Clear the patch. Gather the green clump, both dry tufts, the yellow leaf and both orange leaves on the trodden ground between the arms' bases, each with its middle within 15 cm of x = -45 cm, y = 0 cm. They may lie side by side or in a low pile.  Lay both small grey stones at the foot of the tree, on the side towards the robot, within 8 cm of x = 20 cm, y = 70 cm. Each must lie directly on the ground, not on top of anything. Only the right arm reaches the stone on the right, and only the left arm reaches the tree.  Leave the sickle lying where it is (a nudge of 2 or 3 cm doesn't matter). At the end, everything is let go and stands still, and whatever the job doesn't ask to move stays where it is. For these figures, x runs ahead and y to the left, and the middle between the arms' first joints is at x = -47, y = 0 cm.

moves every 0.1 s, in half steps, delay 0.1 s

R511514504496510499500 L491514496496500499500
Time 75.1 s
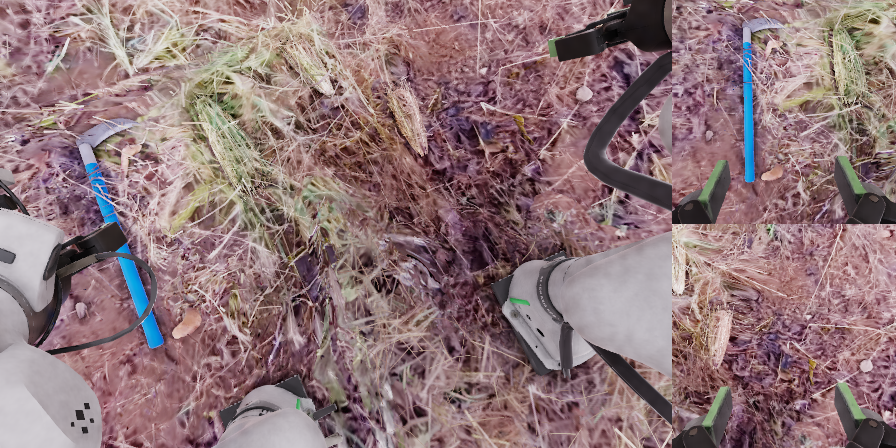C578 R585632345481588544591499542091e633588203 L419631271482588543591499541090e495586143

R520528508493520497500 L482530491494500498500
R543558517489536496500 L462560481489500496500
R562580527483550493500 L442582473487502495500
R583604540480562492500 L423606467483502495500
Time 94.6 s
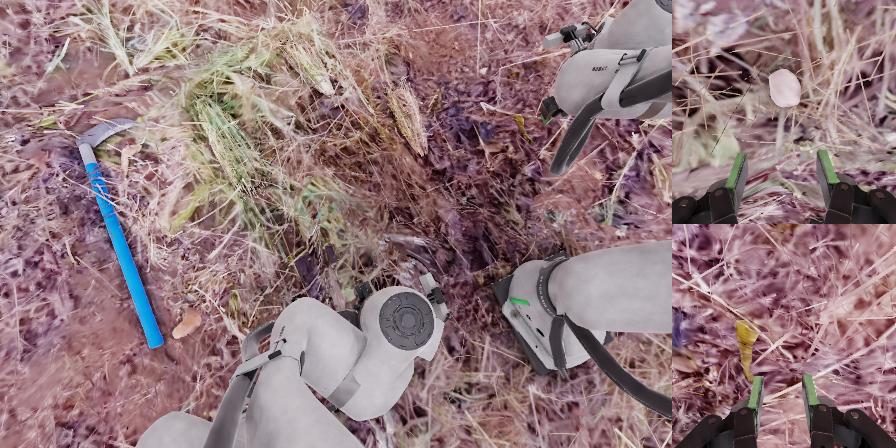C578 R617710352501600500592500538039e612562271 L518716245496600498540500408064e474561189

L542502513
L542498514
L540496514
L540496514
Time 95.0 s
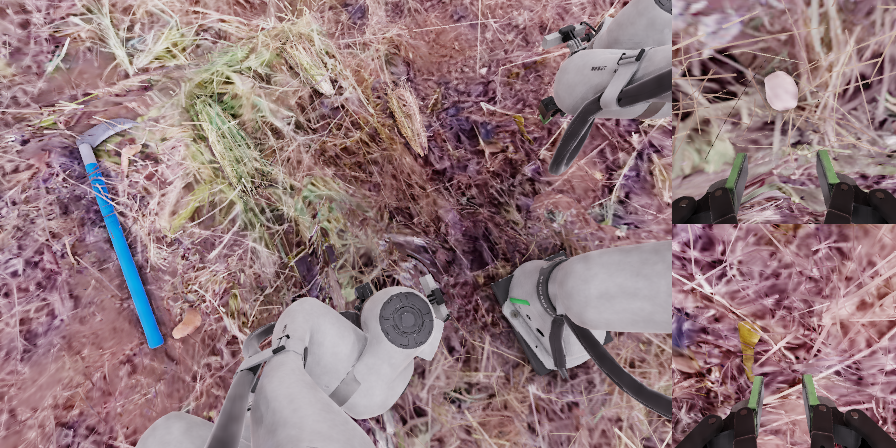C578 R617710352500600500592500538039e612562271 L519716245496600498540500408064e475561192

L534498512
L522500509
L509502506
L499502504
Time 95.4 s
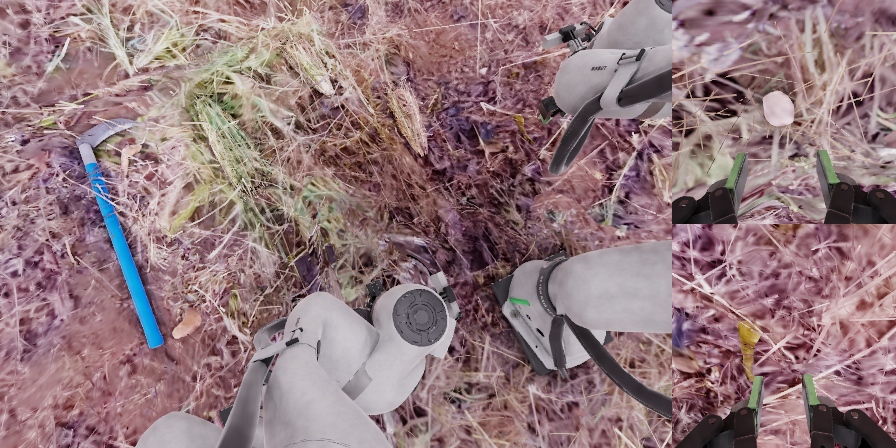C578 R617710352500600500592500538039e612562271 L524716246497600498540499408064e477561194

L493500501
L494498500
L496498500
L496496499
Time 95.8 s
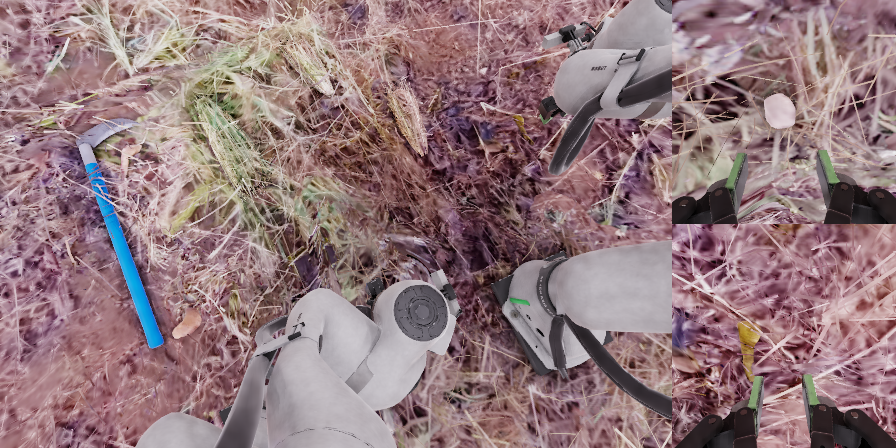C578 R617710352500600500592500538039e612562272 L524716247497600498540499408064e478561195

L496496499
L496496499
L496496499
L496496499
L496496499
R489502496497502501500 L509498506504496501500
R475502492495502502500 L522498511506492502500
R463502490491504505500 L535500516506488500500
R456502487491504505500 L546500520507486499500
R454500486489504506500 L538516517505488498500
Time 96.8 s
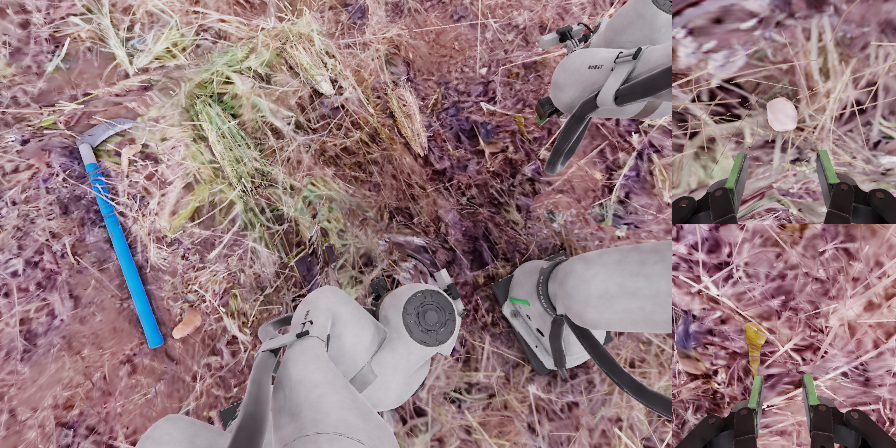C578 R614711351498600498593502537039e612562272 L526715248496600501543503410064e478561195

R452500485487504506500 L530532512501492498500
R464510488490504504500 L521552506497494497500
R474522494493502501500 L518564503495496496500
R484536496494502500500 L519564501493496495500
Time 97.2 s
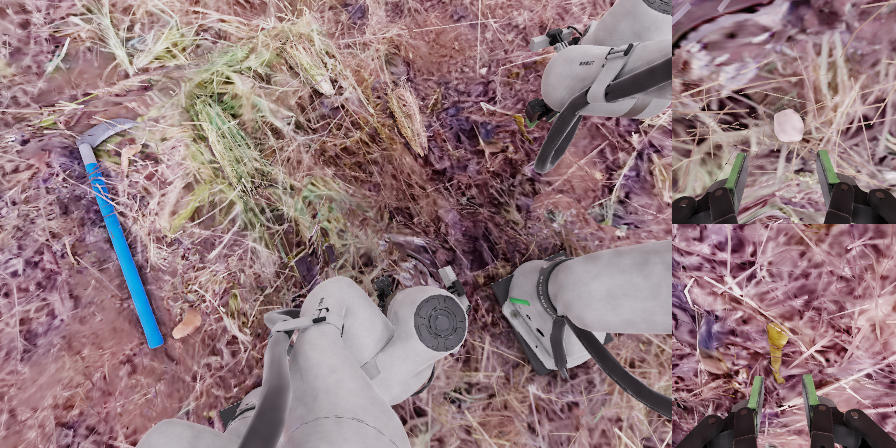C578 R609712349496600495593506536039e611562273 L527718250494600505545507411064e481562200

R488548497 L520558497491496494500
R491550501 L525548497492496493500
R492546503 L522538498494496493500
R492536503 L521528502496496494500
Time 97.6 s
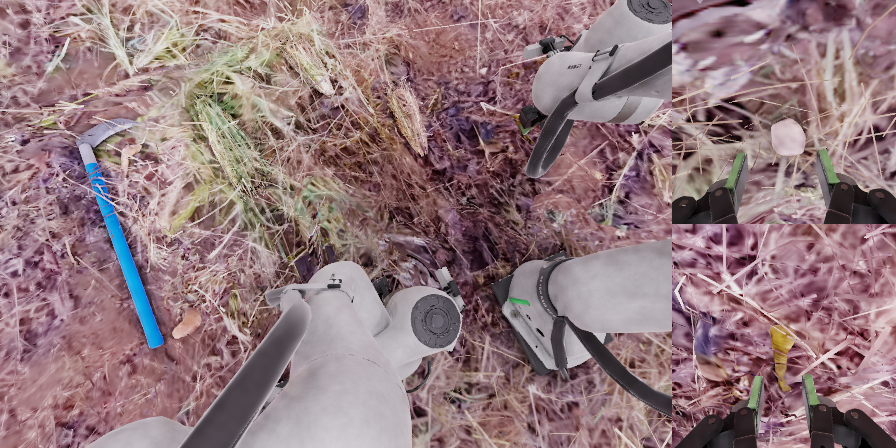C578 R608718348496600494594506535039e609563278 L527724249494600503545506411064e483563210

R493524506 L519520501496496494500
R493514508 L519514501496496494500
R493506508 L517512500496498494500
R491502507 L515510500496498494500
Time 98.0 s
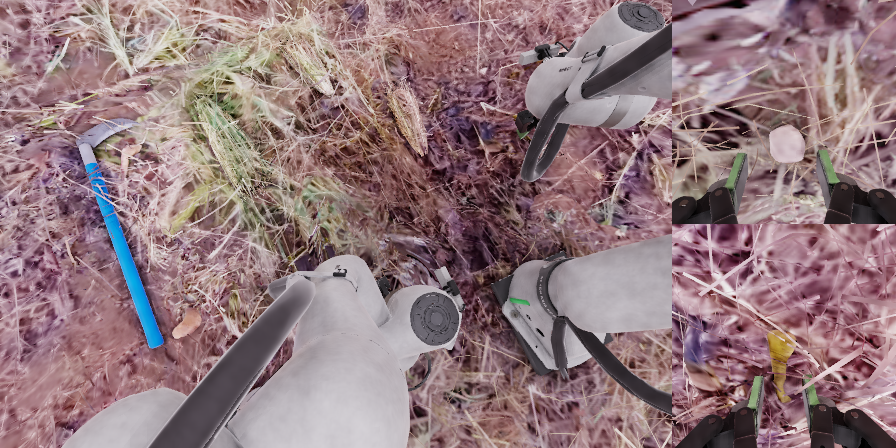C578 R609721348496600493594506534039e609564282 L528725249494600503545505411064e483564214

R491500507 L515510500496498494500
R491500507 L513510501
R491500507 L509508499
R493500506 L504506500
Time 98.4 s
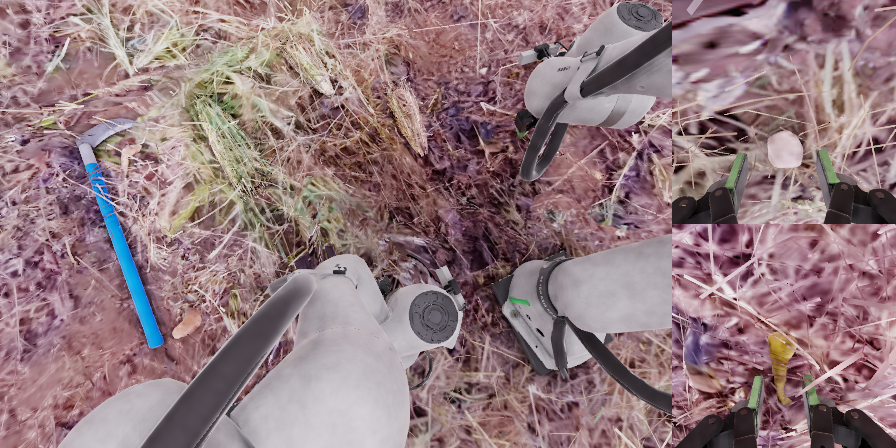C578 R608721348496600493594506535039e608565283 L529726250496600502546503411064e484565215

R497500503 L503502499
hold
hold
hold
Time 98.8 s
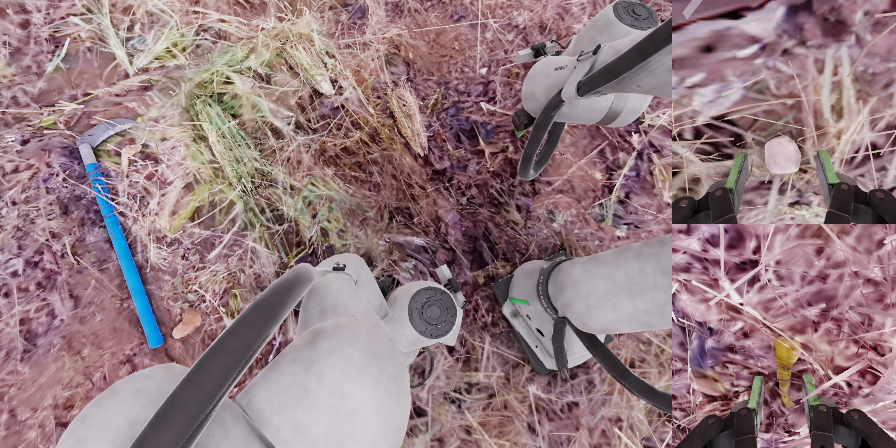C578 R607721349496600493593506535039e608565283 L530727249497600501547502412064e484565217

hold
hold
hold
hold
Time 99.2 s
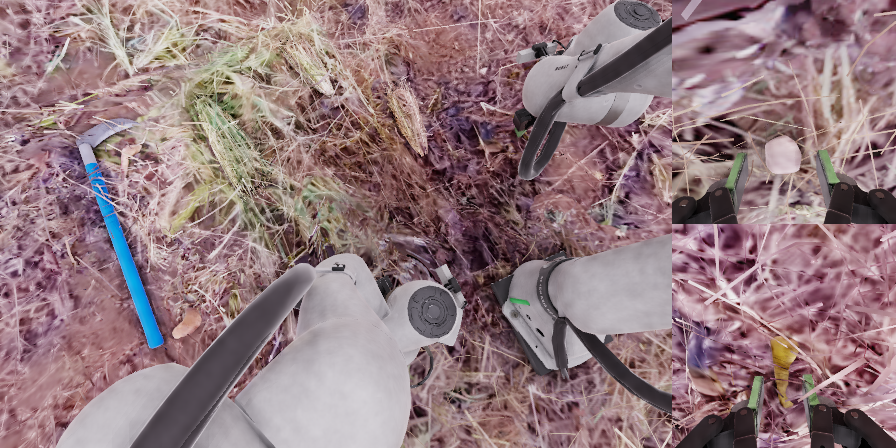C578 R608721349496600493593506535039e608565283 L530727249497600501546502411064e484565217

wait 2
R501502498 L498498499
R501504498 L498500499501498503500
R501506496498498499500 L496504499
R502510494 L494508500501496503500
R502512494496496499500 L492512499500494504500
R502514494494496498500 L492516499500492504500
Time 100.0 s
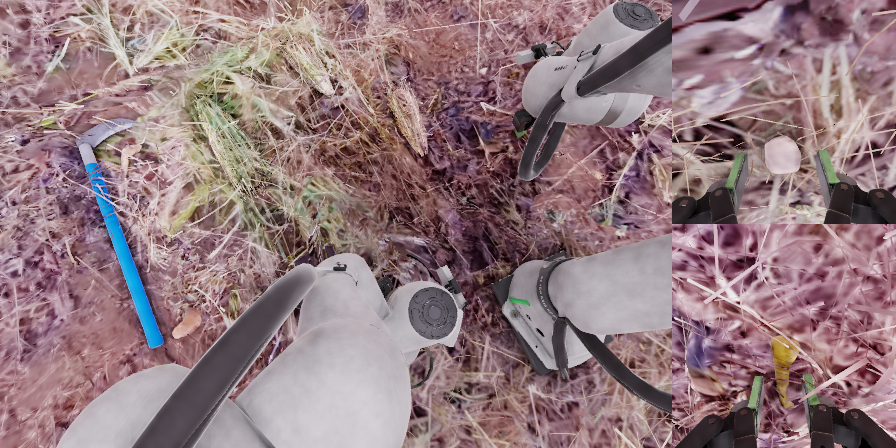C578 R608722348496600492593506535039e608565284 L530727250497600501546503411064e484565217

R503512497496496499500 L493516495499492504500
R503512497 L496518494497492503500
R504508500 L498516495497494503500
R504504500 L498516495497494503500
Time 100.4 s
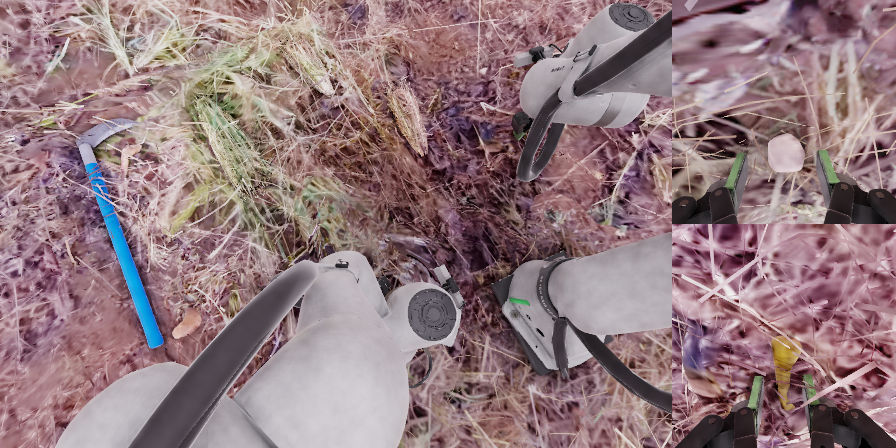C578 R608724348497600491593506535039e608565285 L529728250496600502547503412064e484566217

R504502501 L500514496497494503500
L501514496
L501512496
L503508499
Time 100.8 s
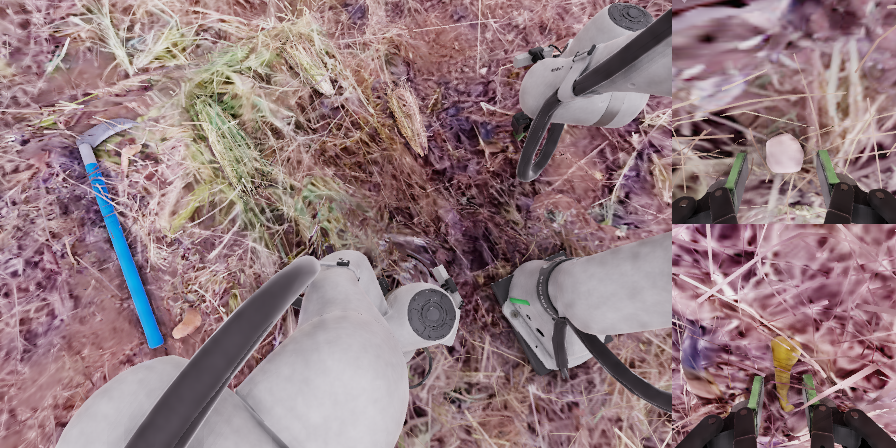C578 R608724348497600491593506536039e607566286 L529729249495600501549503413064e485566219

R503502499498498499475 L500506500499500502460
R503502499498498499475 L499502502500500500460
R503500499498498499478 L497498501502500501460
R501496498498500499488 L497496501502500501460
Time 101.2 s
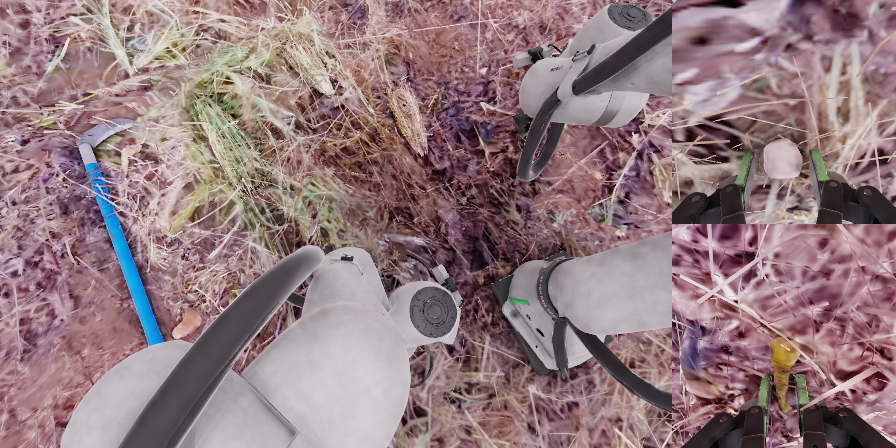C578 R608724348497600491593506536017e607566286 L529730249495600500550503413043e485567221

R500500500500500500500 L500500500500500500460
L500500500500500500466
L500500500500500500467
L500500500500500500467
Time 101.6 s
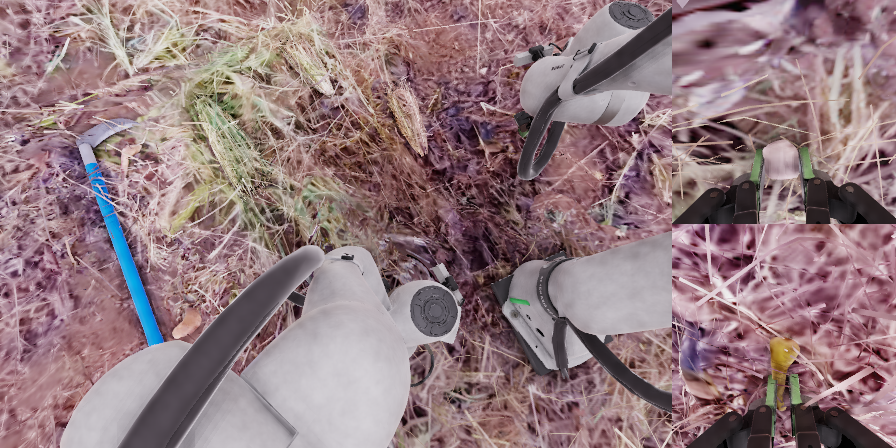C578 R608724349497600491593506536015e608566286 L529730250495600500550503413033e485567220

hold
R500500500
R500496500 L500496500
R500492500 L500492500
R500480500 L500480500
R500468500 L500468500
R501454498 L497454501
R498442495 L491444507
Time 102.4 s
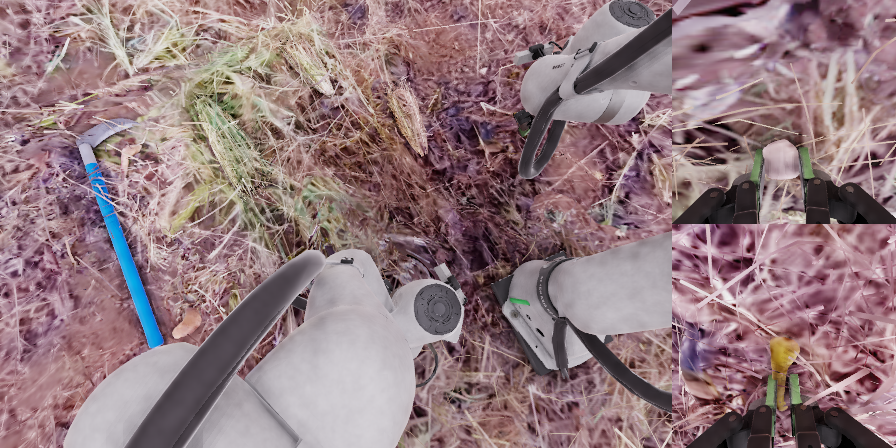C578 R608722349497600491592506538015e608565285 L531728248495600498552501414033e485566218

R497450492 L483450510506506500490
R497460490 L477462510506506500490
R498474488 L474476507506504502490
R499484487 L473484504
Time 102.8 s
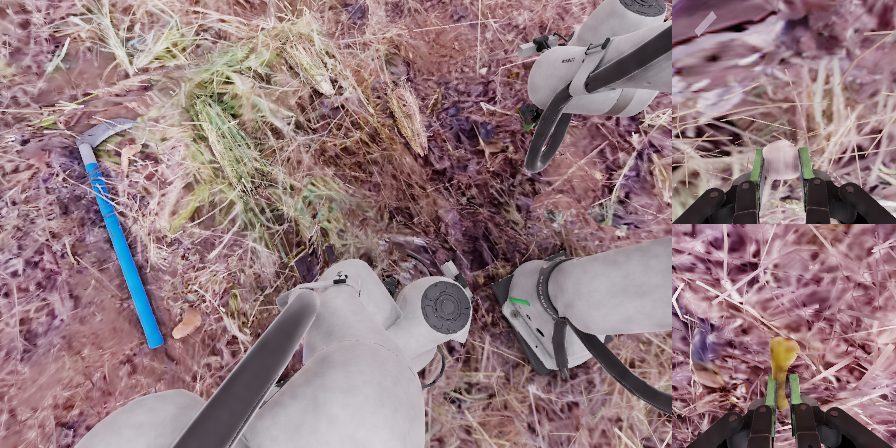C578 R608717350497600492592506538015e609564281 L532723249495600499551501414033e484564212

R500488485 L477488504
R500488485 L480490503
R499488487 L481490503
R499490491 L486492503
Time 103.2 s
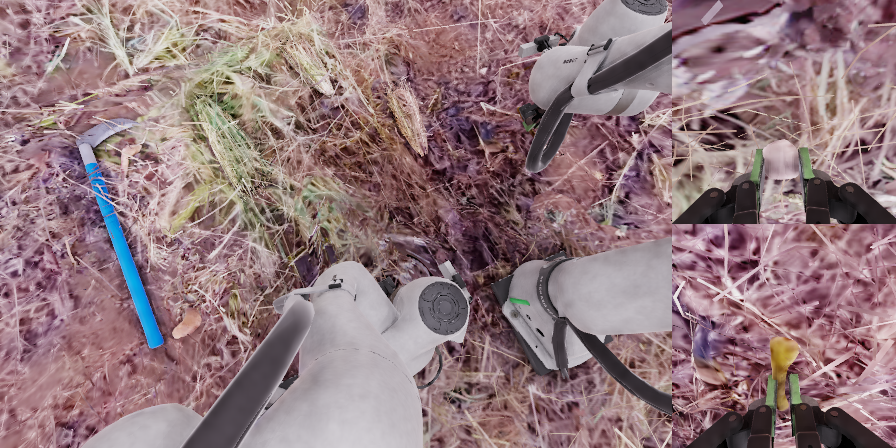C578 R608717349497600491593506537015e609564279 L530723249495600499551502414033e483564210

R500492496 L493494501
R501496498
hold
hold
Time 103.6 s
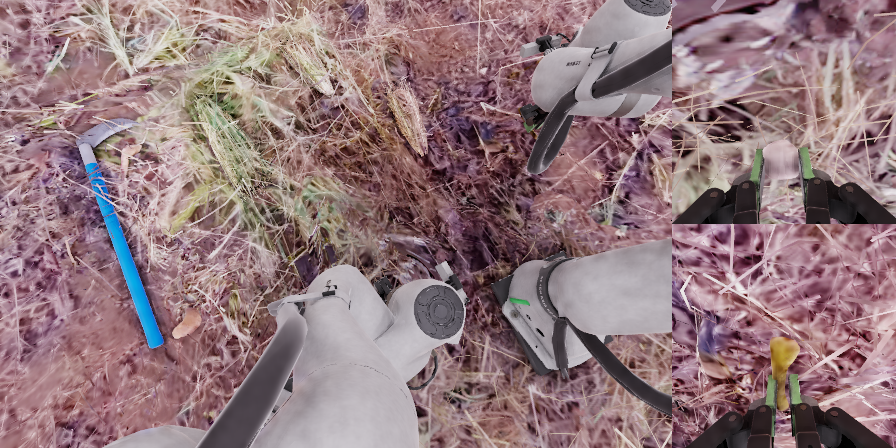C578 R608716348497600491593506536015e610563277 L529722250494600501550504413033e483563207

R502504501 L504502500
R502504501 L504502500
R501504503 L504502500
R501504503 L504502500
R501504503 L504502500
R501504503 L504502500
R499504502 L504502500
R499504502 L497488507
R499504502 L490472515
L477442530501498498490
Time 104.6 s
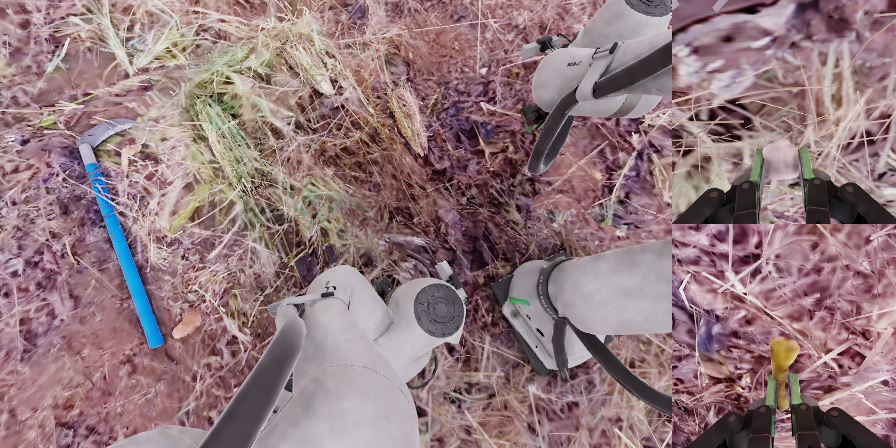C578 R608716348497600491593506536015e610563277 L528721250495600499550502414033e482563205

L463412543503496499490
R499500504 L448376561506496500490
R500500506 L438350570507496499490
R490484504500494500500 L426338576509496499490
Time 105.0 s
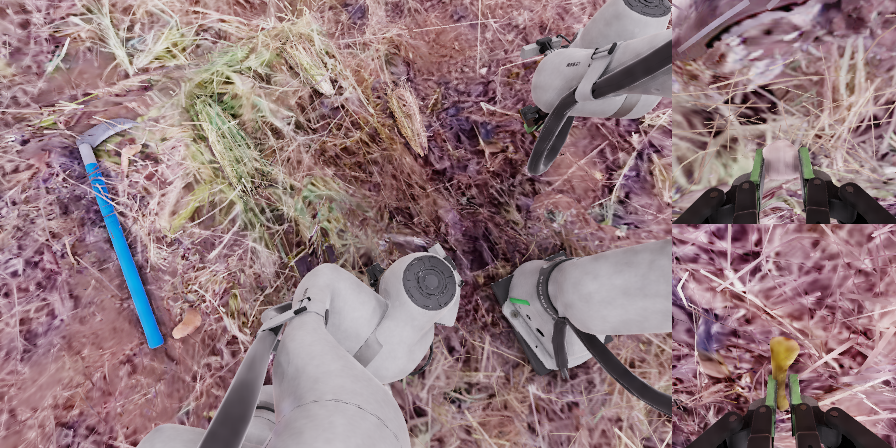C578 R608716348497600491593506536015e610563277 L523709258495600497553500415033e477562193

R480470503500490500500 L419336578507494499490
R458440498500484500500 L403368586507494499490
R441412491502478501500 L383400600504494500490
R410386483502474501500 L361444610504494501490
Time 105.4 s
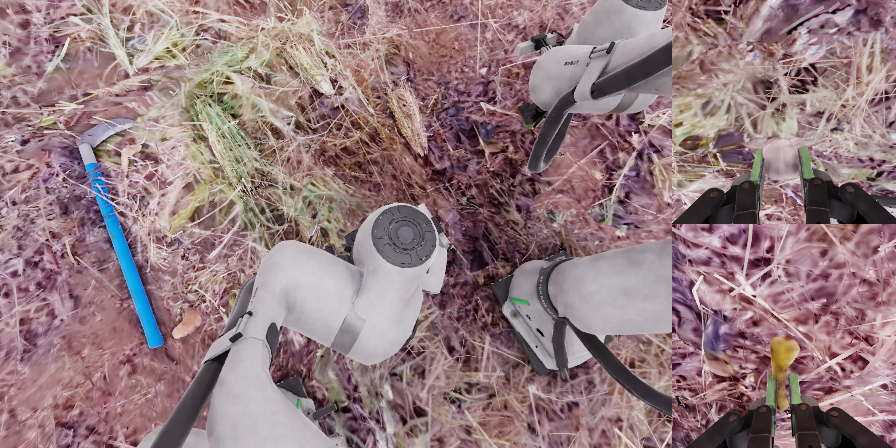C578 R605712349499600490590506543014e609562273 L511688270497600499555501416033e471562179

R385372475504472501500 L353476616501492503490
R361378466504470501500 L347500613499492502490
R351392458504468501500 L347512613497492503490
R346408449502468501500 L345522613497494503490
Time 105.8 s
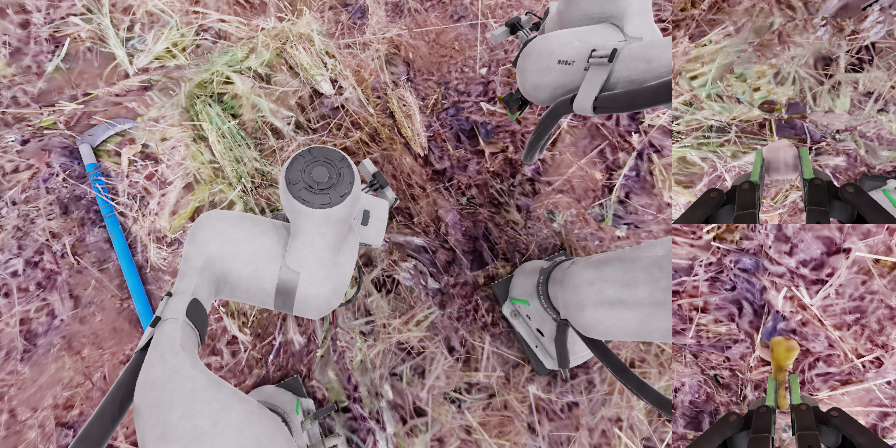C578 R586696347500600492582505557014e610561261 L490683285498600500559501419033e470562183

R344420444502468501500 L344528614499494504490
R340436436501470503500 L340532608501494503490
R338448431499470504500 L335532604501494503490
R341464419499470504500 L328532595500494504490
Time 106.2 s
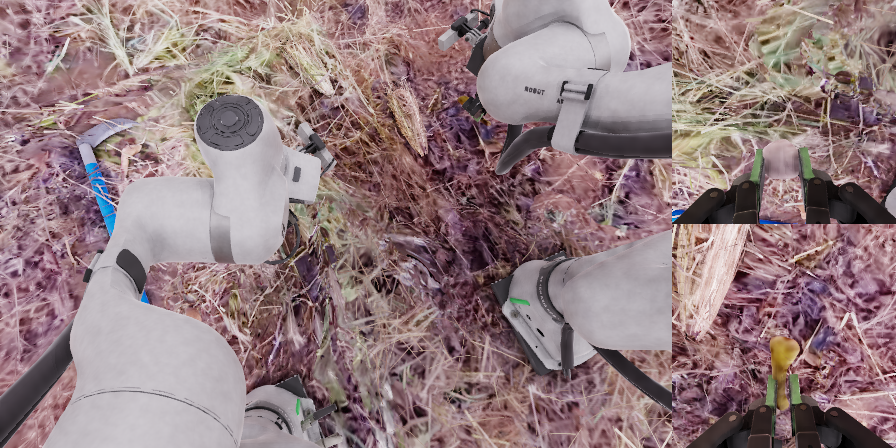C578 R563686340503600494570502572014e610561253 L467685299499600500562501421033e469561196

R342476411496470505500 L324532589500494504490
R350488395496470505500 L320532579500494504490
R357496385497470503500 L316532573500494504490
R371502371495470502500 L311532562499496504490
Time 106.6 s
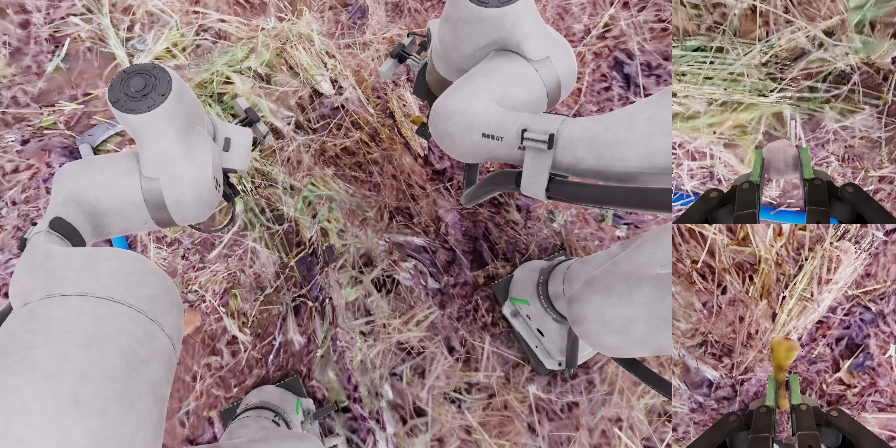C578 R541684327504600496556501583014e609561251 L443688309499600500564500424033e464562209

R381504362495470502500 L310532555499494504490
R399504350495470502500 L310534545499494504490
R415504341497472503500 L311534536499494502490
R438504331497472503500 L311536526499494502490
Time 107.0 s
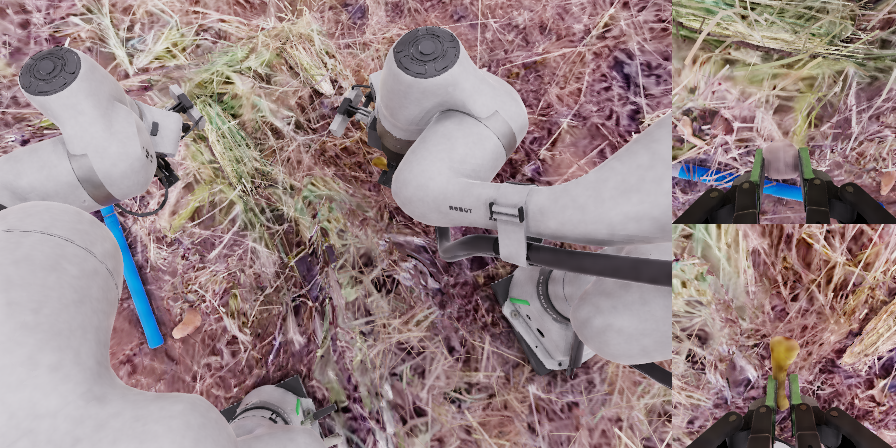C578 R525685307505600497541501591014e608561250 L416691315499600500566501425033e458566221

R458506324497470503500 L309536519499492502490
R485512322499470504500 L309536508497492501490
R504516323500470504500 L310536501497492501490
R522528328500472504500 L310536491496494500490
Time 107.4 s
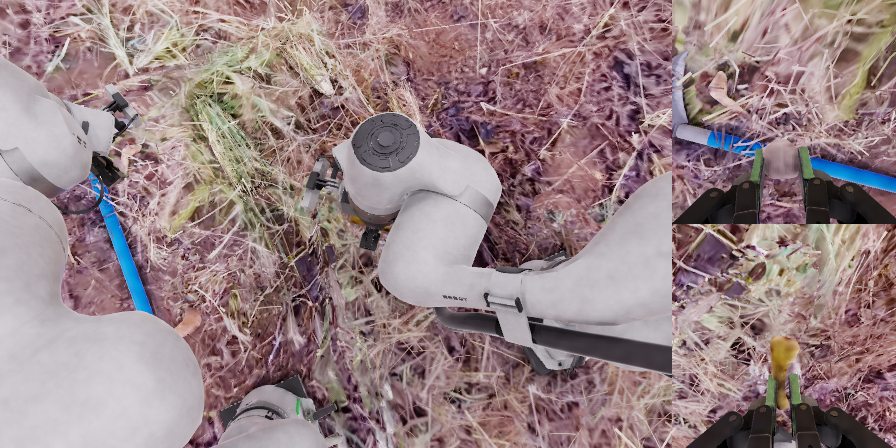C578 R519687281507600496524502597014e610562246 L389694316499600501569502428033e449571230

R532538334501472507500 L310536484496494500490
R543548338501472507500 L311538476496494500490
R550554343501470507500 L311538472496492500490
R556558348501470507500 L313538462496492500490
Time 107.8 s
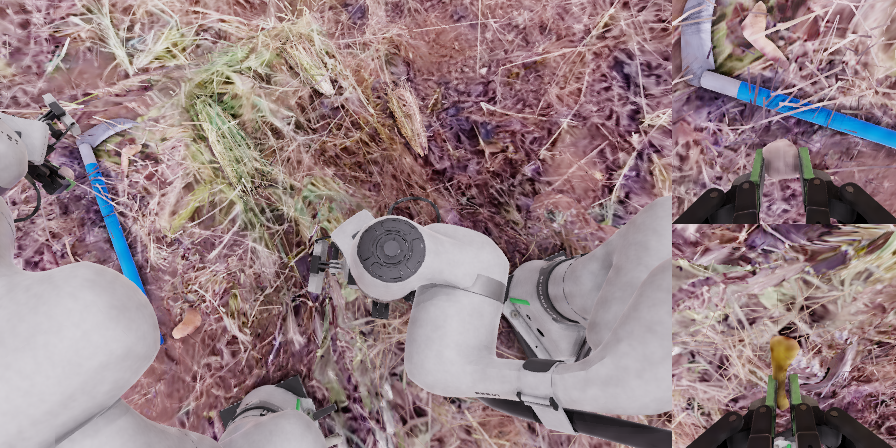C578 R523694256507600497506502600014e615563242 L363698312499600501572501430033e439578236

R559558351501470507500 L315538456497492501490
R560570360501472507500 L323544447497494501490
R560580367501472507500 L331548437497494501490
R552598392498472506500 L358572435496494500490
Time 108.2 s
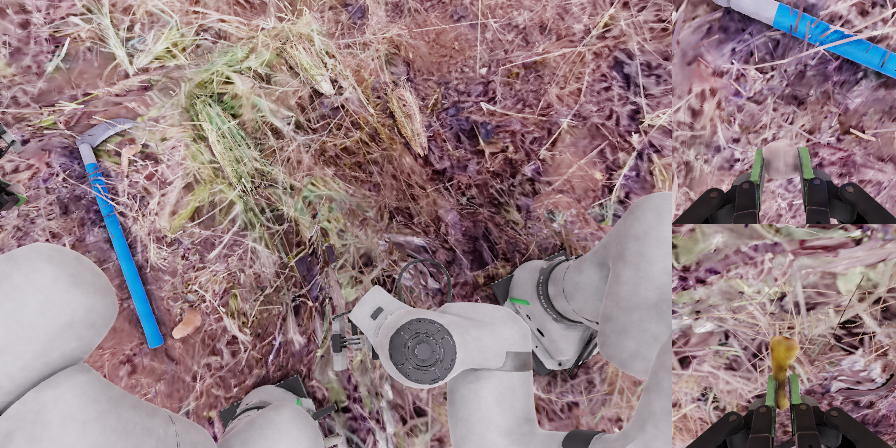C578 R531704234505600501488500599014e616563241 L338702304499600501574501433033e427587239

R544612412497472503500 L384592434496492500490
R532608442496472500500 L409606459496492499490
R522600461494472498500 L423610482497492501490
R512580475493476497500 L433598506499494502490
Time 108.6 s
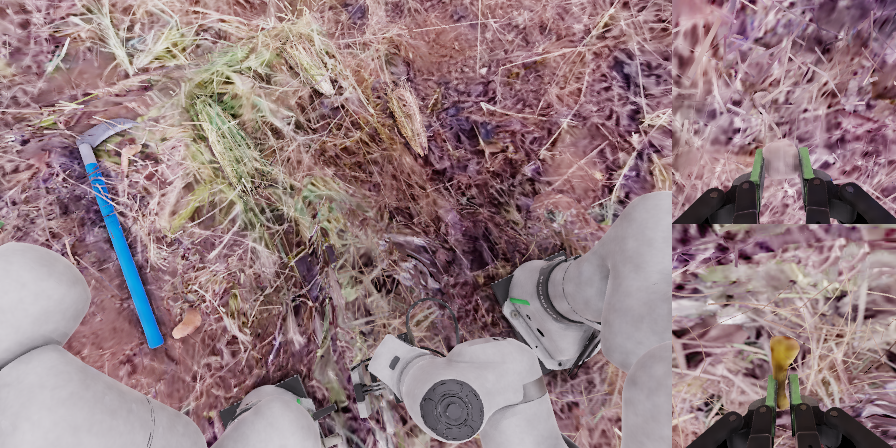C578 R536718224502600505470496595014e603563244 L324714295501600500577499436033e417597241

R506564479491478496500 L441586517499494504490
R506546481491486496500 L452568517499492504490
R502532484493490497500 L459554512499490504490
R498520488494496498500 L468542504499490504490
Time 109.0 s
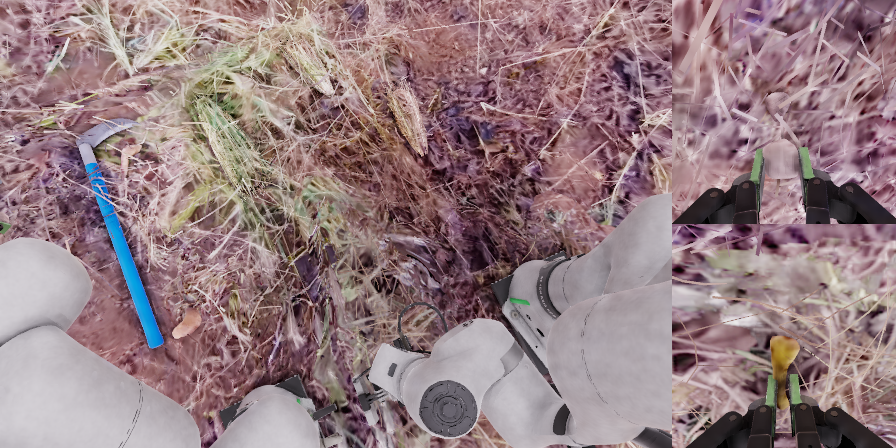C578 R537726223503600503460499591014e587564252 L320725298502600500577499436033e412607243

R497514492 L475534499499488502490
R499508493 L479528494499488502490
R501504492 L481524493499490502490
R500502494499502502526 L484522491499490504490
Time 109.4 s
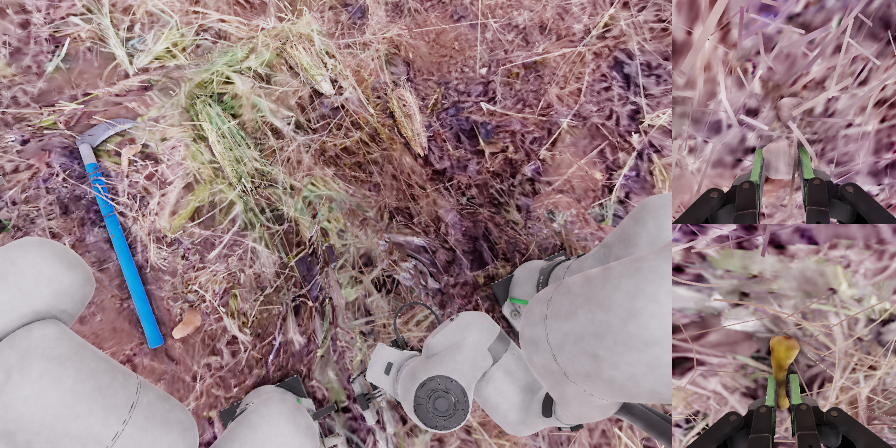C578 R537727222504600502458500591014e582565255 L318728299502600501578499438033e411611244

R500500494499502502526 L486520492499492504490
R500498496499502502524 L486516492499492504490
R500498496499502502514 L485514494499492504490
L485512494499492504524
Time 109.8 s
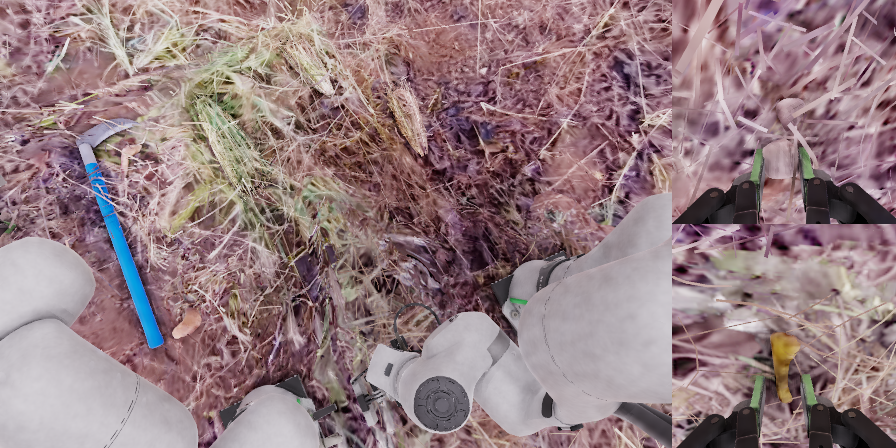C578 R537727222504600501458500591041e582566255 L319729298502600500578499438033e410611244

L485510494499492504524
L486510492499492504524
L486510492499494504517
L490508494499496504509
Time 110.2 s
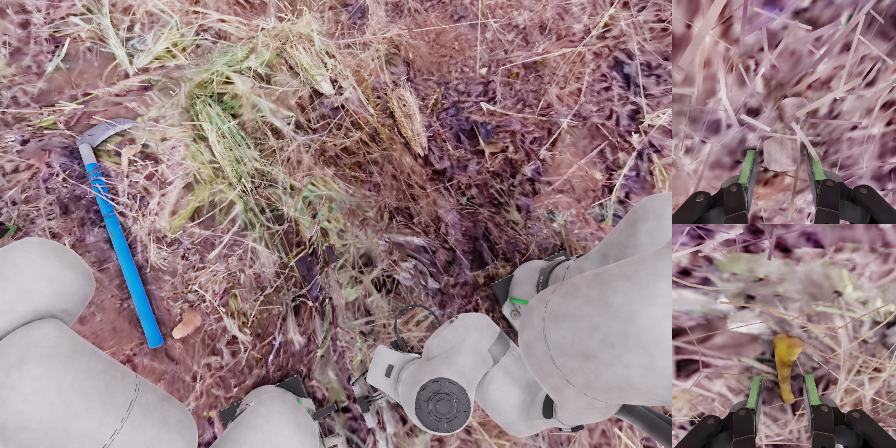C578 R537727221504600501459501591041e582566254 L318730298502600501580499440056e410612244

L493506497
L496502499
hold
hold
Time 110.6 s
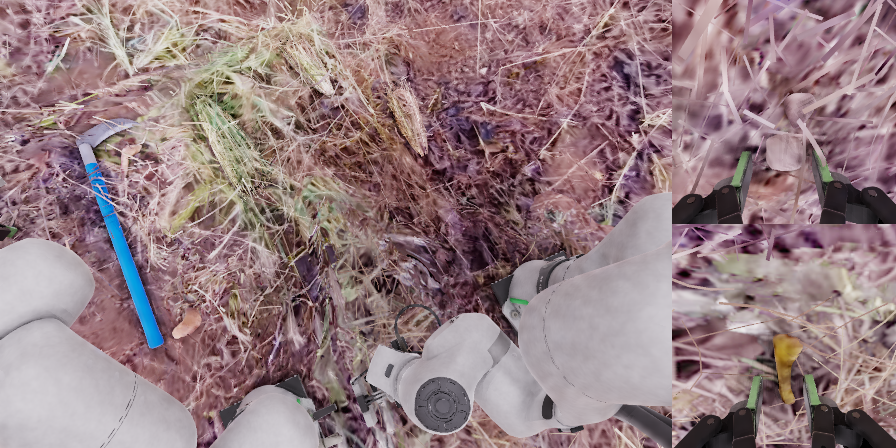C578 R537727221504600501460501592041e582566254 L317731298500600500581500441057e409613244

hold
hold
hold
hold
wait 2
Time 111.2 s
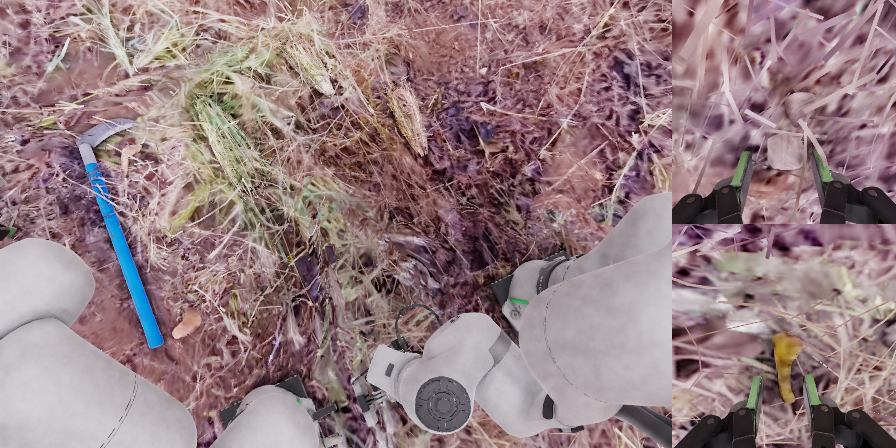C578 R537727221504600501460501591041e582566254 L316730298500600500581500441057e409613244

hold
hold
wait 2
R499482502500502500500 L504480500500504500500
R498466506500506500500 L506464500
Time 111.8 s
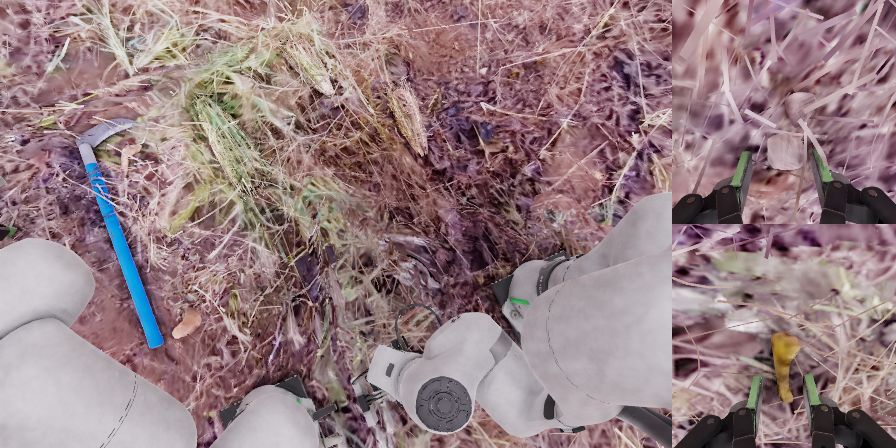C578 R537727221504600500460501591041e585565253 L316730298500600500581500441057e410612244

R489432522502514501500 L531428497501516498500
R482404545506520502500 L556398494501528498500
R468378574507526503500e715494409 L583374507500540496500
R454356587507530505500e716506423 L603360522498546495500
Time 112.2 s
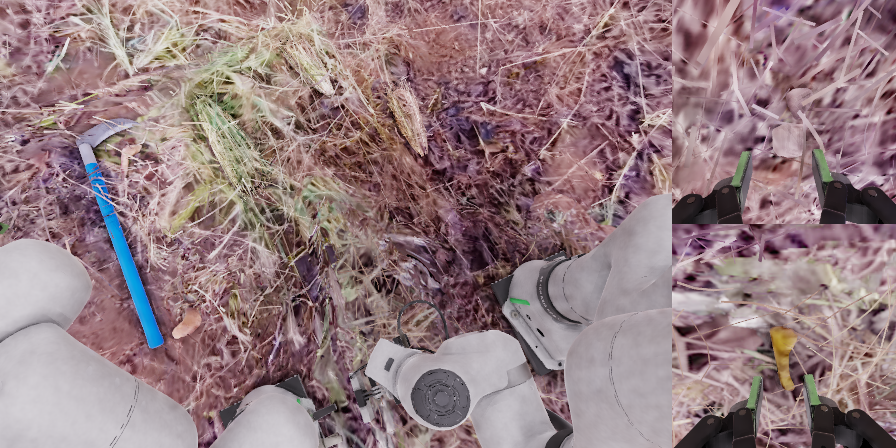C578 R536719224505600498469503595041e600563245 L318721300498600501575502434057e413606243

R441358605506534507532 L623376543496550494534
R435374618503536503532 L634400558496550494534
R438398633500538500529 L644436564496552494532
R439416642500538496519 L649464564496552494523
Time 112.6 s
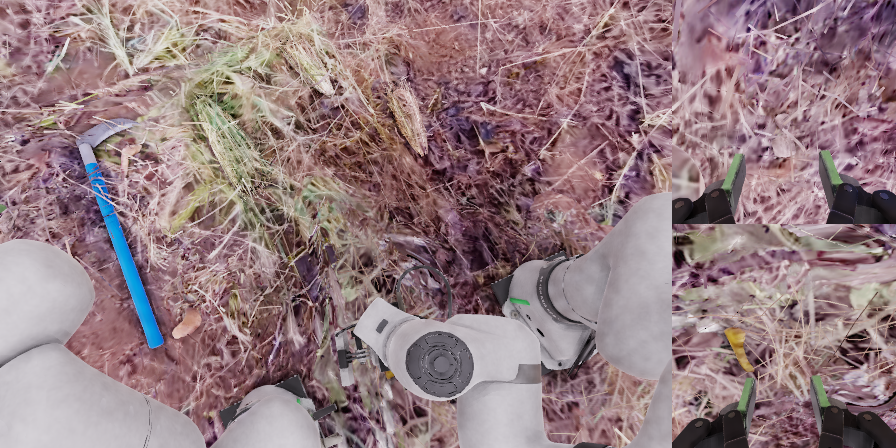C578 R526699240499600500487500599063e620564237 L333704311499600501558501418076e421594241

R438428650499538493510 L653482559495552496514
R439434652499538491500 L653488555495552496505
R438444656497538490500 L651498554497552497500
R438452656497538490500 L646506554498550499500
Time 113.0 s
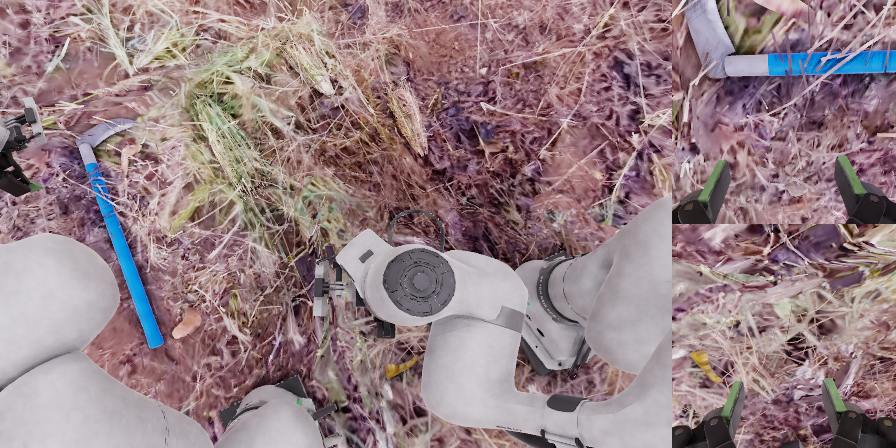C578 R517688263497600501506499600073e618564237 L355702323501600499536498407091e428589243

R438470660496540490500 L624536545500546500500
R437484662496542490500 L604562535500542500500
R439496668493544491500 L571572517500534500500
R439504669493544491500 L545576507500528500500
